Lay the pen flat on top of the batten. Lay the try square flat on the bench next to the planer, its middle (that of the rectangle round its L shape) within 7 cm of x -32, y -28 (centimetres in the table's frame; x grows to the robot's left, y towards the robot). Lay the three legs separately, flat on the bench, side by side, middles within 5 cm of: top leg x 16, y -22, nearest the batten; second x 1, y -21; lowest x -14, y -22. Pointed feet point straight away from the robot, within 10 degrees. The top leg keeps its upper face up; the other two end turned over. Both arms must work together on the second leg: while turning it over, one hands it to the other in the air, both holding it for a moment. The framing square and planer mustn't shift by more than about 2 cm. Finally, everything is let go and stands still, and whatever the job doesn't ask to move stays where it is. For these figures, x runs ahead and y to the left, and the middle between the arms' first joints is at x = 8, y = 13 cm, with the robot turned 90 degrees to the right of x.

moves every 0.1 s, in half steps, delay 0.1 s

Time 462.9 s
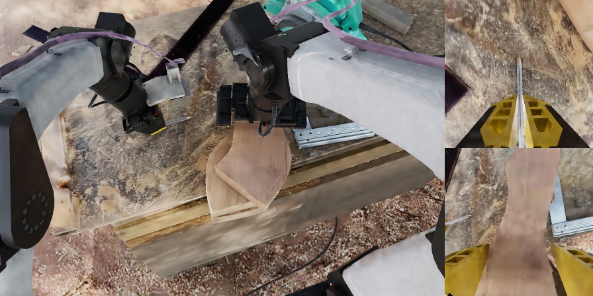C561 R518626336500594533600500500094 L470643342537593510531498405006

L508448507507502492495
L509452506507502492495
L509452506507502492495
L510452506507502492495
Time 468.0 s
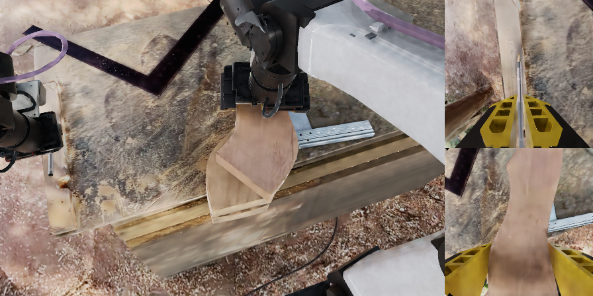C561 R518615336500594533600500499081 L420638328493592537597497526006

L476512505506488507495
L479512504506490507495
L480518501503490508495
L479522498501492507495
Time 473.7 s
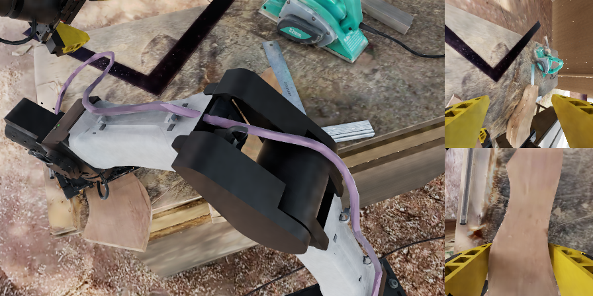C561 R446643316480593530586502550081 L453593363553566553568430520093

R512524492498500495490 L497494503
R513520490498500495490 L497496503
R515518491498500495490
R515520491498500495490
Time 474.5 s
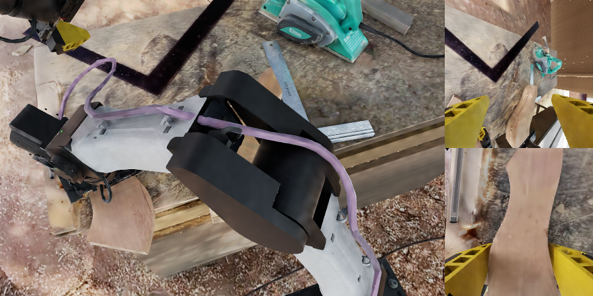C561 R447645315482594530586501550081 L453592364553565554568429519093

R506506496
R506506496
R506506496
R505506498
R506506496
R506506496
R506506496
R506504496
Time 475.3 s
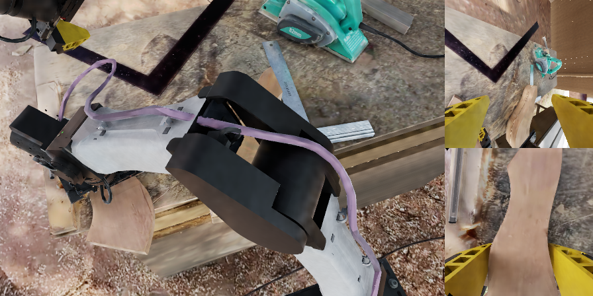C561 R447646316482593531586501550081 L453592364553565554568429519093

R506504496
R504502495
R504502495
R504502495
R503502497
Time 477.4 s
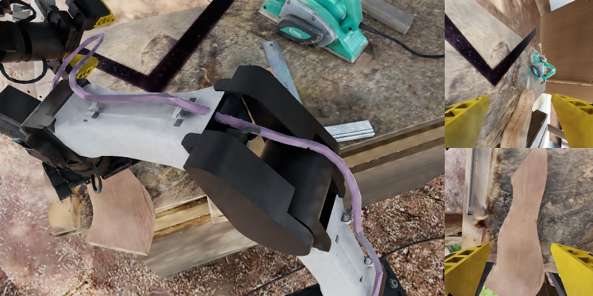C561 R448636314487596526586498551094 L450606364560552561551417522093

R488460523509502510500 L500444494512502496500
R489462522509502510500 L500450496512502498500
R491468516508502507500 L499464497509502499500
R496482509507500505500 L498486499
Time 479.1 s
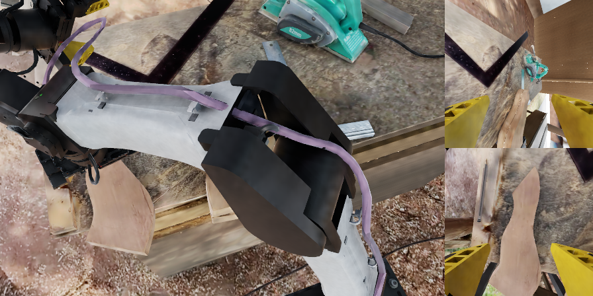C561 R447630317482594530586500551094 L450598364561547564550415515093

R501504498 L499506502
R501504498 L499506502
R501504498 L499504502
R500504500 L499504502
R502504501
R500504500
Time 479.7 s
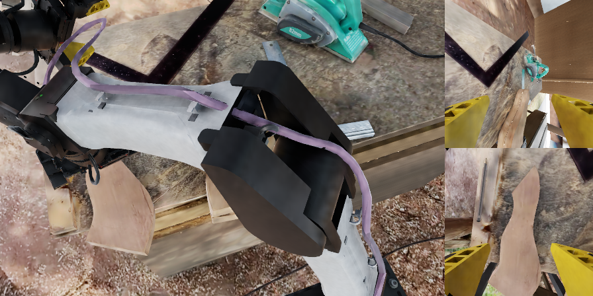C561 R447630317483594530586500551094 L450599364561547563550415516093

R501504498
hold
R502504501
R530498506498508499500
R558492511498514499500
R556488512498512499500
R559460520501522507500
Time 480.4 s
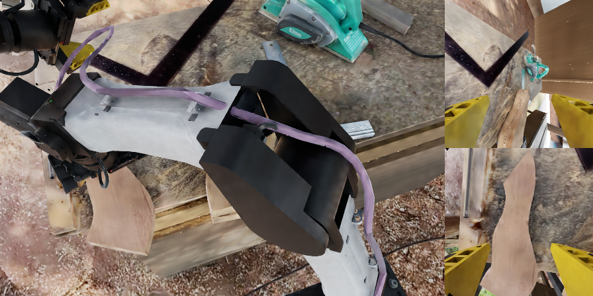C561 R453635316488595528587497549094 L450599364561547563550415516093

R559442524506530513500
R560446518506532511500
R566450523505536509500
R573456523505538509500
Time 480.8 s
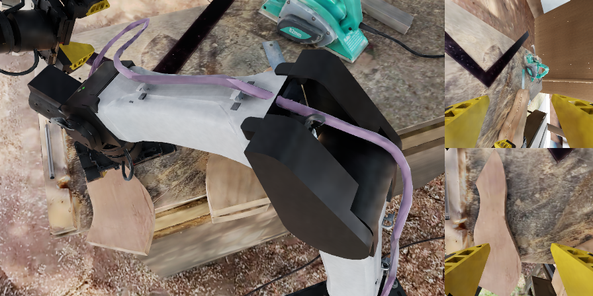C561 R462631319490595530593498538094 L450599364561547563550415516093

R571464518502534505500
R577460518503538503500 L498508499504498489500
R579458519505540504500 L496516500509498478500
R572462514505536504500 L494520498509498473500
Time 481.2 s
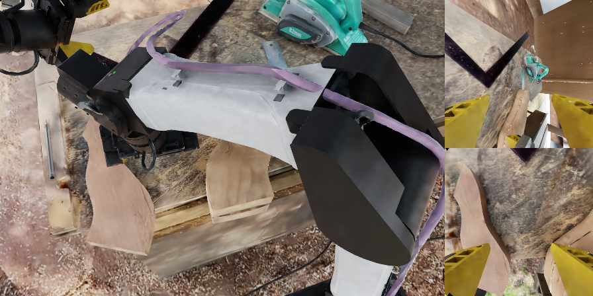C561 R472629322494595531597498524094 L450599364561547564550415516093

R580462515503538503500 L495512496511502468500
R582462516503538503500 L500496500519504464500
R574466515503534503500 L505494498518506466500
R581464513504536501500 L508504497517510464500
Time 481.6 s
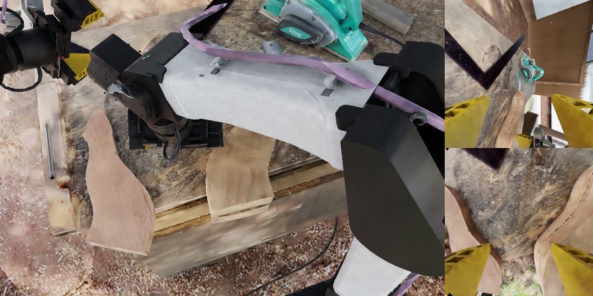C561 R484625325500595532600499504094 L447604364565536567536408514093

R583464514504538501500 L510510497516514461500
R575468511504534501500 L509512495514514465500
R582468511504536501500 L512518492512518466500
R584468510504538501500 L515514489512522466500
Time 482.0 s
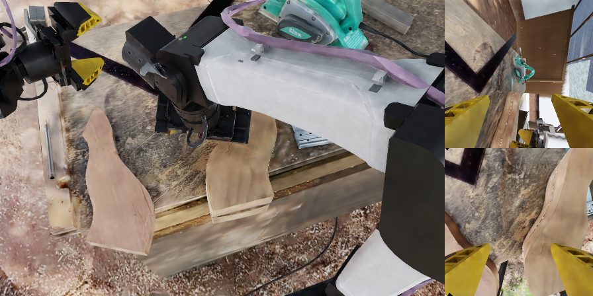C561 R496622328505595532599499487094 L448608365571521567521403508093

R576470509502534501500 L516506487512520470500
R574476508504532501500 L526506484509522473500
R567484505502528501500 L533500483506522479500
R563488504502526501500 L534496486507520481500
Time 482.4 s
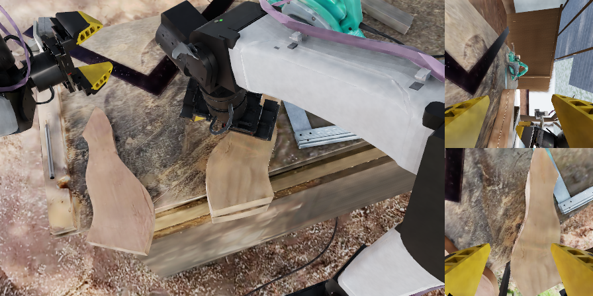C561 R505620330510595531596499472094 L449611366577509563509400503093

R556486505504524501500 L536496486506518485500
R538486502504516501500 L529492488506514490500
R526492500504510500500 L526488489505512493500
R518498499504506500500 L522486489503510497500
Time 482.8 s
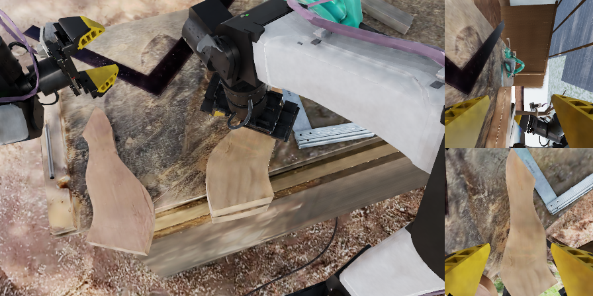C561 R514621332513595529592499461094 L451612365581501559501400501093

R516504498504506500500 L516488492503508499500
R516502502506508502500 L516492493503506499500
R512500507507508503500 L514492493503506499500
R511498509509506504500 L513494494
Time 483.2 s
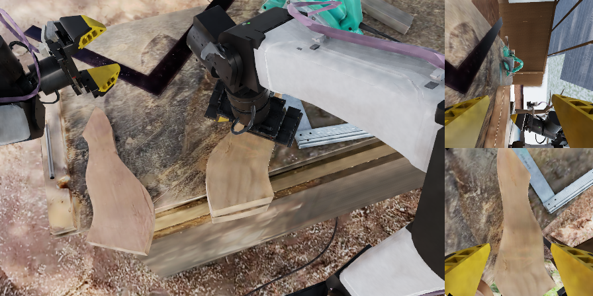C561 R516624330515595527592497460094 L452611365582500557500400500093

R512498507507506503500 L510496496
R510494506507506503500 L505498498
R508488507507504503500
R504484506507504503500
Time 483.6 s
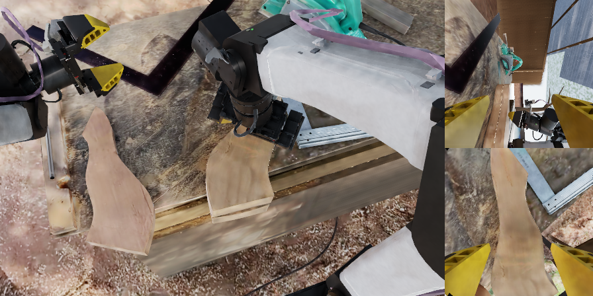C561 R517626331515595527591497459094 L453610364583499555500400499093

R505484504507504503500
R506484502506504502500
R506484502506502502500
R506486502506502502500
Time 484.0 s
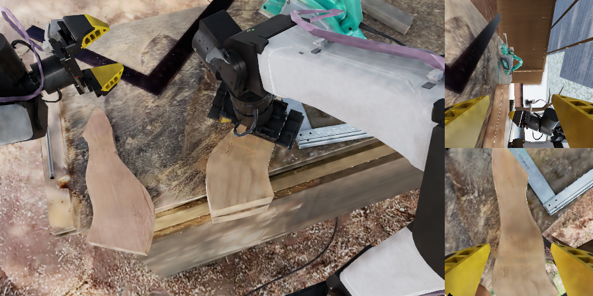C561 R517626331515595528591498458094 L453610364583499555500400499093

R504490500
R503498499
hold
hold
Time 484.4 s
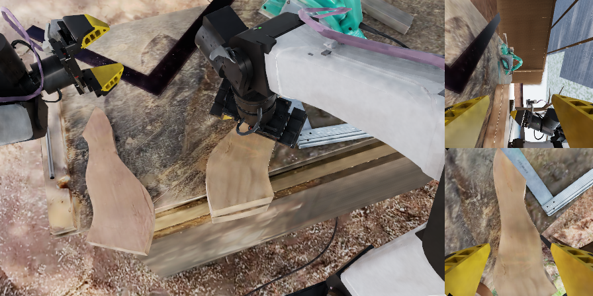C561 R518624331514594530591500458094 L453610364583499555500400499093

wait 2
R502508505
R505516509
R503532508
R500540504
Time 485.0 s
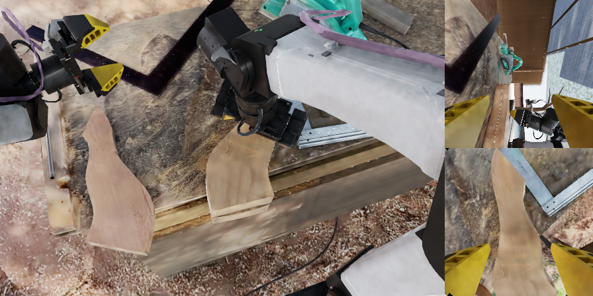C561 R518625332514594530590500457094 L453610364583499555500400499093

R497542503
R496538505
R495534507
R495532507
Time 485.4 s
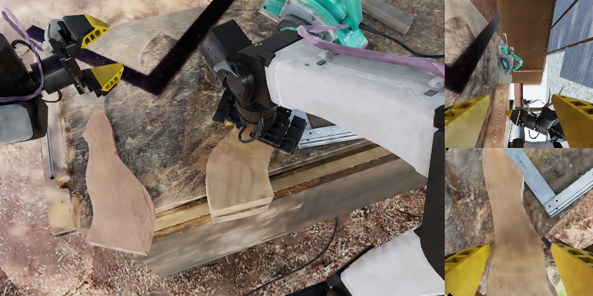C561 R519630332514594531590501456094 L453610364583499555500400499093

R496530505
R497530503
R497532501
R499528502
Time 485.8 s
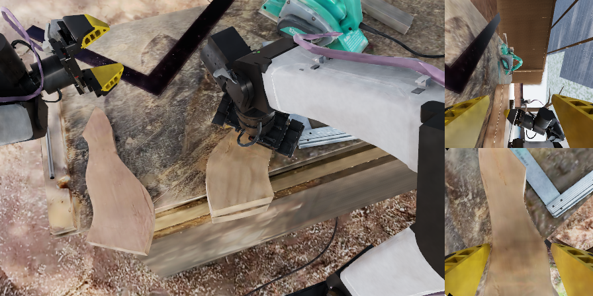C561 R518633332514594531590501456094 L453610364583499555500400499093

R499522502
R497516501
R497512501
R500512500
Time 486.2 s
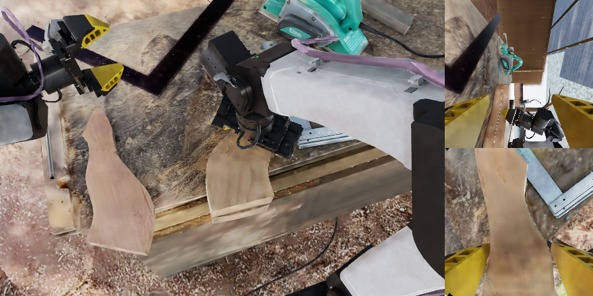C561 R518634332514594532590502456094 L453610364583499555500400499093

R501510498
R500506500
hold
hold
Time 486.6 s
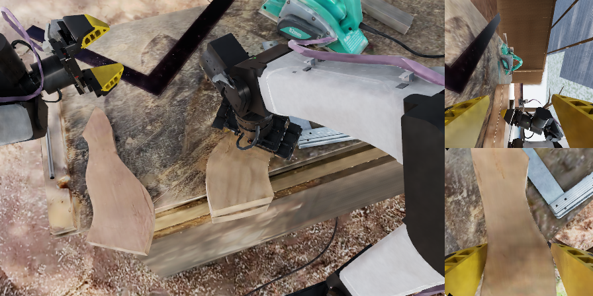C561 R518636332514594530590500457094 L453611364583499555500400500093

hold
hold
hold
R498500499502502501460
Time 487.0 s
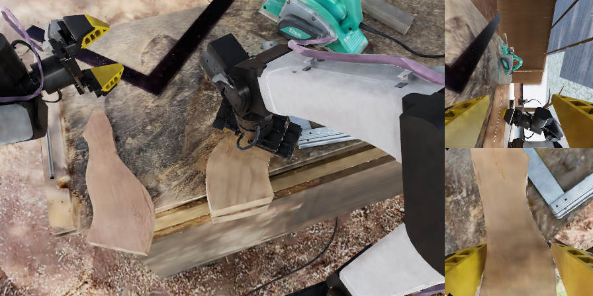C561 R518636332514594530590500457094 L453611364583499555500400500093

R498500499502502501460
R500500500500502500460
R501500498500502500460
R501500498500502500460
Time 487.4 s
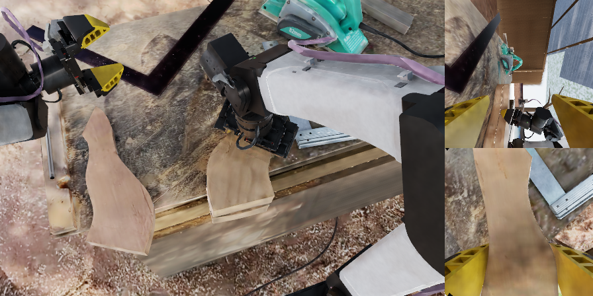C561 R518636333514594531591500458083 L453611364583499555500400500093

R501500496
R501500498
R501478498
R500458500
R489434506503500510490
R477412514506496522490
R460412525510492539490
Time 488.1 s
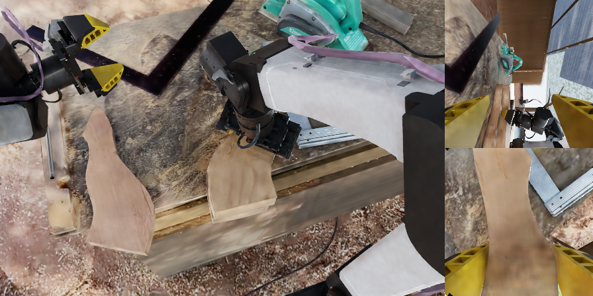C561 R519634331516595527590497457083 L453611364583499555500400500093

R449414531514490551490
R439426534514486555490
R427436537515484560490
R418440542518482563490
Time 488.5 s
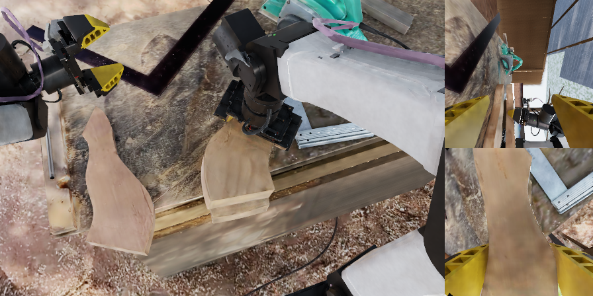C561 R516628332502596527589510456083 L453611364583499555500400500093

R414438547519482566490
R412436546520482568490
R413438545522482569490
R413440540522482569490
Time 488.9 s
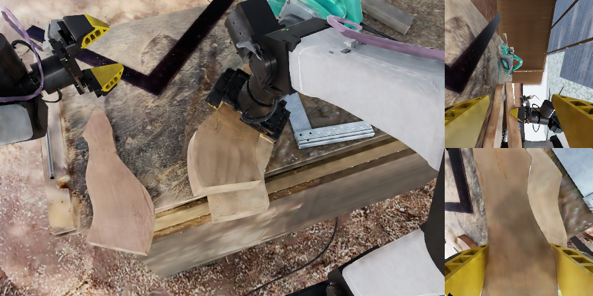C561 R509627336479594527586530459083 L453611364583499555500400500093

R411438539522482569490
R409432543523482572490
R407428549524482574490
R407430549522482574490
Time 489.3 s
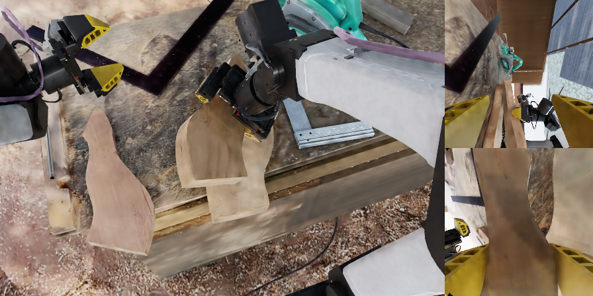C561 R501626339454585527576553463083 L453611364583499555500400500093

R408432547522480574490
R409428543521480575490
R410422541523480576490
R408416541525478577490
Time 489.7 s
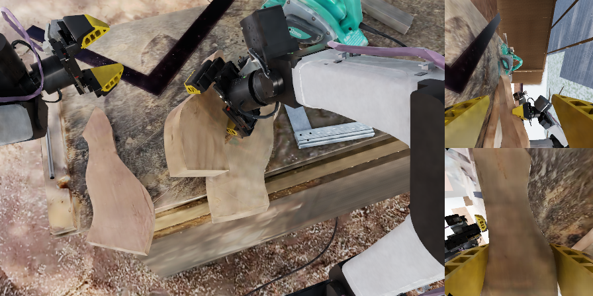C561 R492627343435571527562570464083 L453611364583499555500400500093

R408410541527478578490
R410404537529476578490
R411400533529476578490
R414394530531476577490
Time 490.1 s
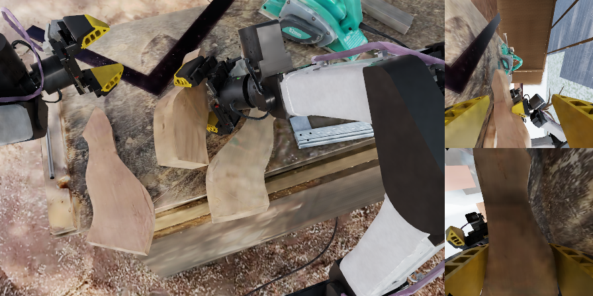C561 R483627347419552526542584465083 L453611364583499555500400500093

R424390528533476574490
R435390517535478564490
R441388506535478553490
R448392501534478544490
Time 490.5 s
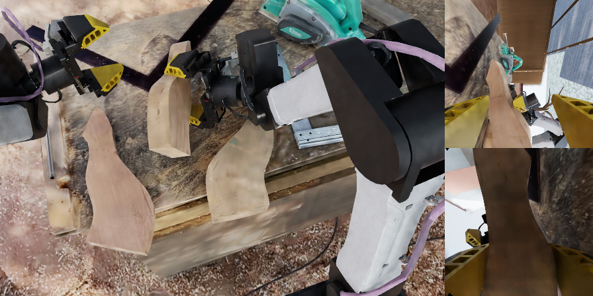C561 R476626352409531527521591465083 L453611364583499555500400500093

R453398498534478538490
R457408500532480532490
R460410503533482531490
R458406507534482529490
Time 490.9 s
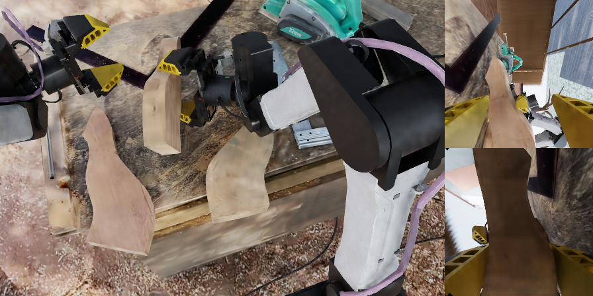C561 R473625353406522525513593466083 L453611364583499555500400500093

R458404507536482529490
R465404505535484525490
R471408501534484522490
R477412497533484520490
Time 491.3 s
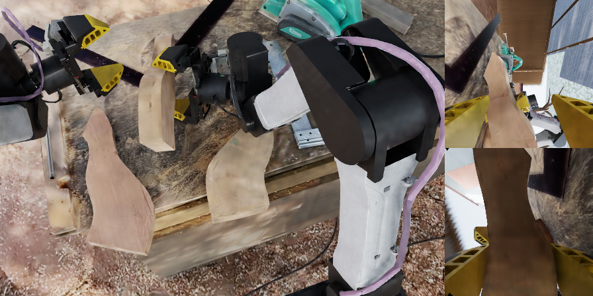C561 R470624354405518524510594467083 L453611364583499555500400500093

R477414497533484520490
R477414497533486520490
R477414499535486521490
R481420499532488517490
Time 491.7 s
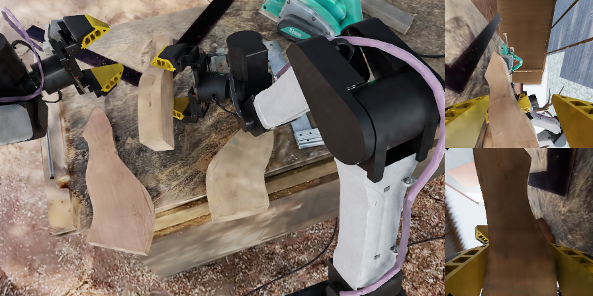C561 R469622354404516523508594468083 L453611364583499555500400500093

R487436499526490515490
R494456498520496510490
R500468500514498508490
R501478503509502504490
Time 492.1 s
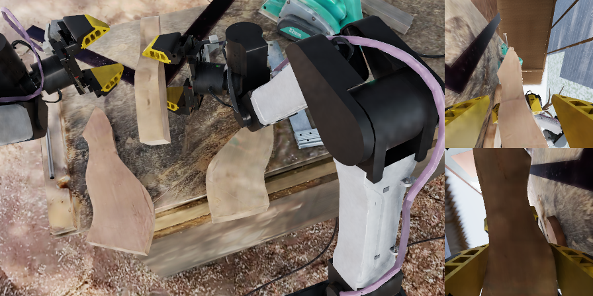C561 R467615353402508518504597478083 L453611364583499555500400500093

R501486503506502502490
R502492505
R503494503
R503494503
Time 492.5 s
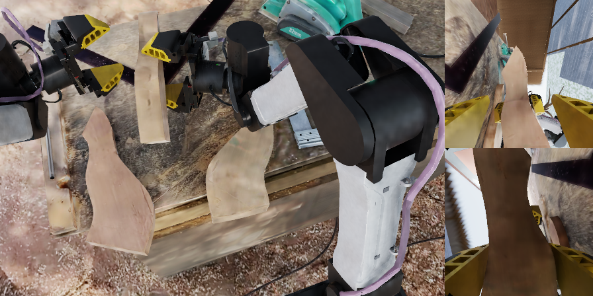C561 R467614353402507518503598481083 L453611364583499555500400500093

R503494503
R503496503
R501498503
R501502503
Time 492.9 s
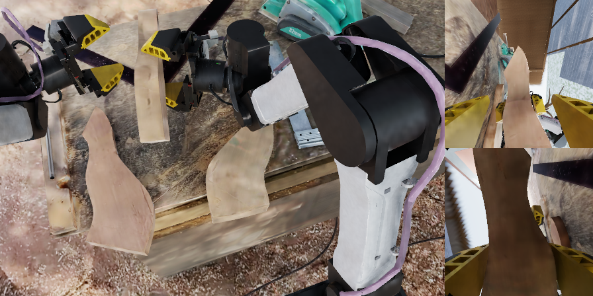C561 R467612353402506518503598481083 L453611364583499555500400500093

R501504503
R501504503
R502504501
hold
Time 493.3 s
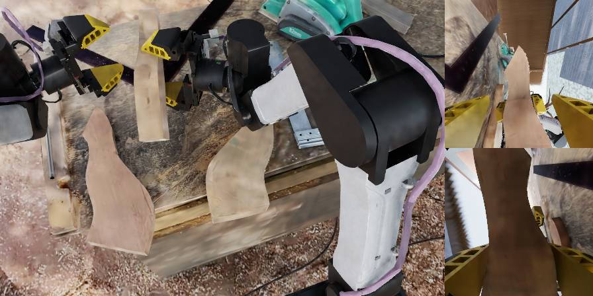C561 R467612354402506519502598482083 L453611364583499555500400500093

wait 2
L515502500
L532502500498502499500
L553500502
L562496506
L549494507
L537492509
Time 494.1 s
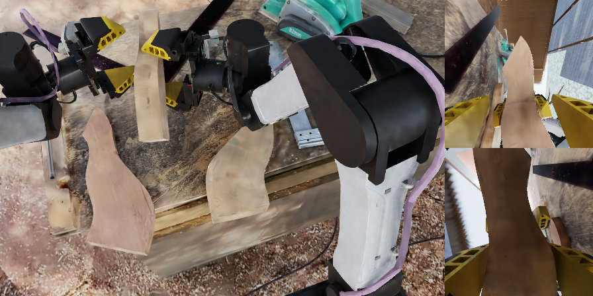C561 R467613354402506519503598481083 L461612364585500553499400501093

L527492509
L522492511
L518490509
L519490507
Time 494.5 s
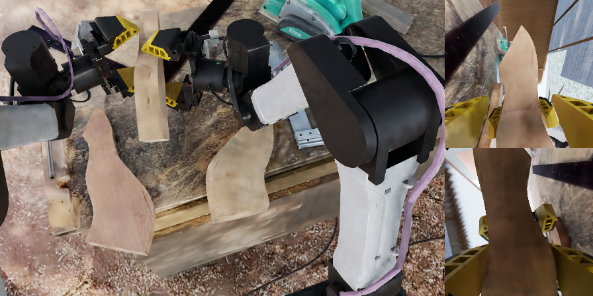C561 R467613354402506519503598481083 L466612365585500553499400501093

L521490506
L521490506
L519490507
L517488507
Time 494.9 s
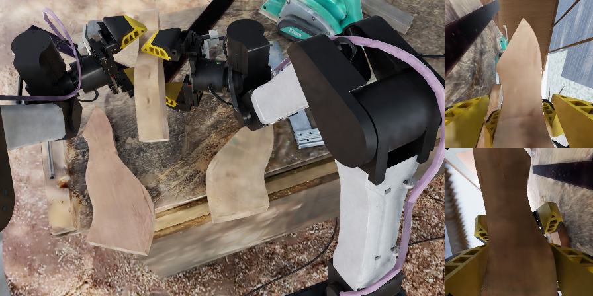C561 R467613354402506519503598481083 L469612365584500554499400502093

L510488506
L504488506
L500488504
L500488504
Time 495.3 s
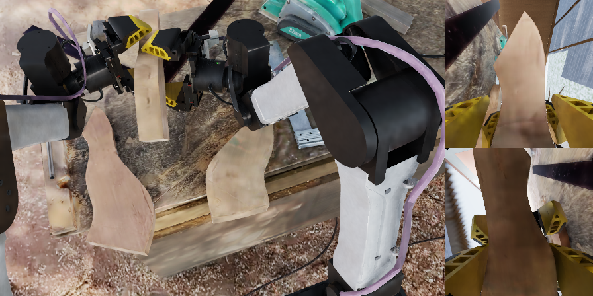C561 R467613354402506519503598481083 L471612366584501554499400502093

L500488504
L500488504
L500488504
L501488503
L501488503
L501488503
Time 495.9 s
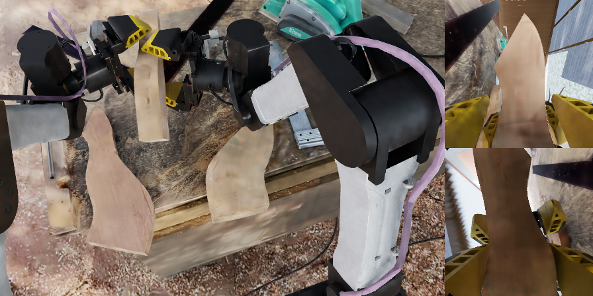C561 R467613354402506519503598481083 L471612366584501554500400502093

L501488503
L502490501
L502492501
L500494500
L500494500
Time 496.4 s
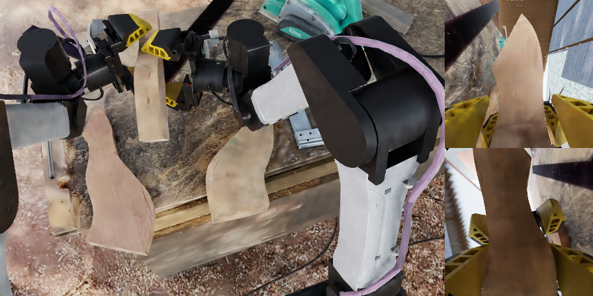C561 R467613354402506519503598481083 L471612366584500554500400501093

L500494500
L500494500
L500496500
L500494500
L500496500
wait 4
L500500500498500499460
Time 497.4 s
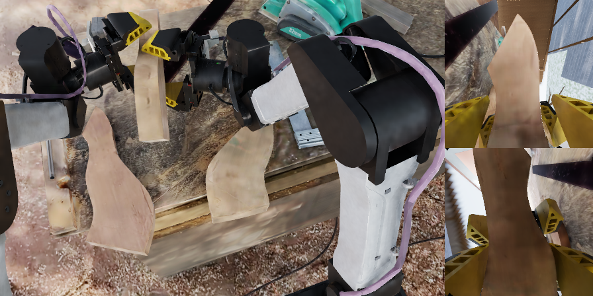C561 R467613354402506519503598481083 L471611366584500554500400501093

L500500500498500499460
L500500500498500499460
R500506500 L500498500501500498460
R500506500 L501498498501500498460
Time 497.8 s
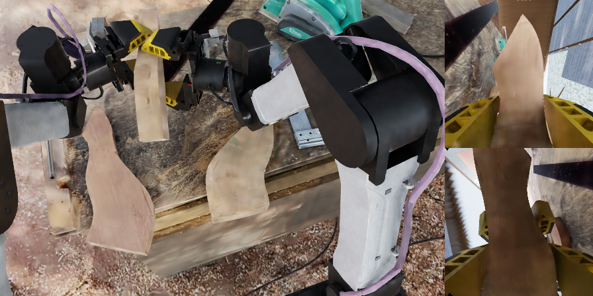C561 R467612354402506519502598482083 L471611366584501555500400501062

R498506499 L501498498501500498460
R500504500
R500504500
R500504500
R500504500
R500504500
R500506500
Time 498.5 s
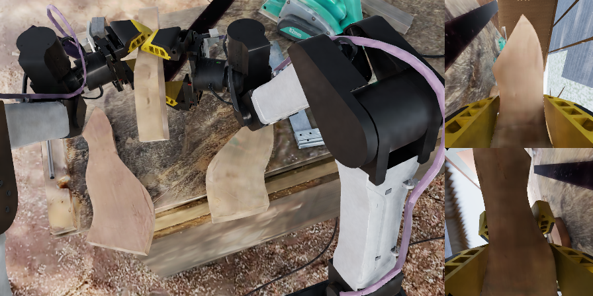C561 R467612354402506519502598482083 L471611366584500555500400500062

R500506500
R500506500
R500506500
R499506502
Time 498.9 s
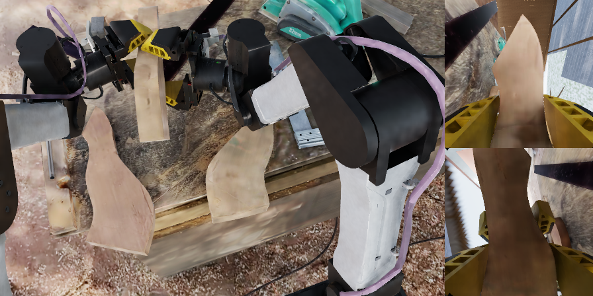C561 R467612353402506519502599483083 L471611366584500555500400500062

R499506502
R499506502
R499506502
R499504502
R501504503
R501504503
R499504502
R499504502
R501504503
R499504502
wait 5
R502506501498500499514 L499498502
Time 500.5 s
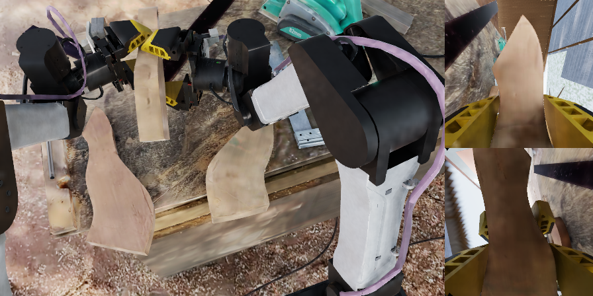C561 R467612353402506519502598482083 L471611366583500555499400501062

R504508501498502499512
R507508505498502499511
R507508503505502498500
R526508506510500497500
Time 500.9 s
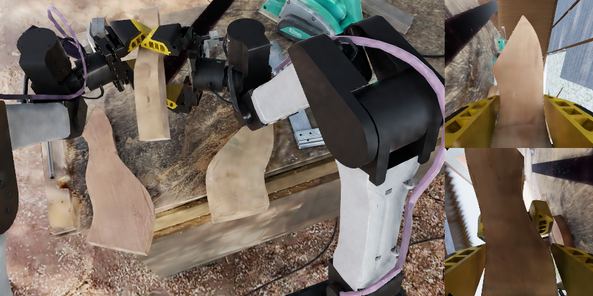C561 R467612353402506519501597477093 L471611366584499555498400502062

R545508507512500496500
R572508510513500494500
R588508507513498494500
R573506495515496495500
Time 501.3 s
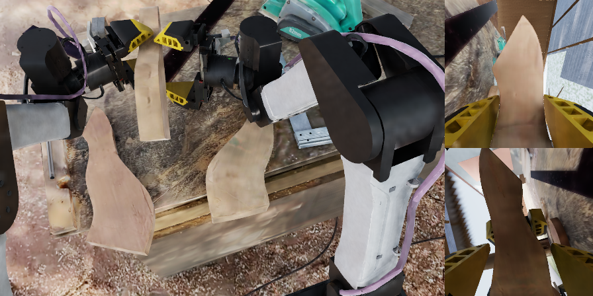C561 R474613357403507522501597474093 L471611366584499555499400501062

R563498482518496481500
R556496473520496467500
R552498467518498455500
R547512463517498448500
